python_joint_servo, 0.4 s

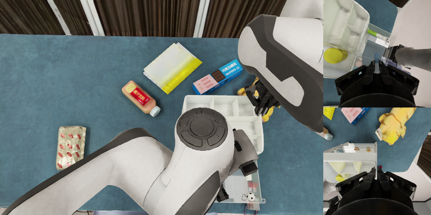R joints 13 1 -14 -123 -2 103 -50, 444 -267 241, -35 -2 -94, 7 -100 0, 5. L joints -30 -15 -24 -146 -27 136 -14, 249 -139 226, -10 -23 -97, -90 -40 19, 12. Camera 184 -22 852, 37 4 -93, 9 -100 -1
right.servo_j([0.222, 0.010, -0.247, -2.150, -0.027, 1.804, -0.871])
right.gripper.move(0.005)
left.servo_j([-0.516, -0.254, -0.411, -2.540, -0.474, 2.375, -0.236])
left.gripper.move(0.012)

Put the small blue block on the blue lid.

right.gripper.move(0.000)
left.servo_j([-0.478, -0.480, -0.338, -2.689, -0.513, 2.291, -0.302])
left.gripper.move(0.000)
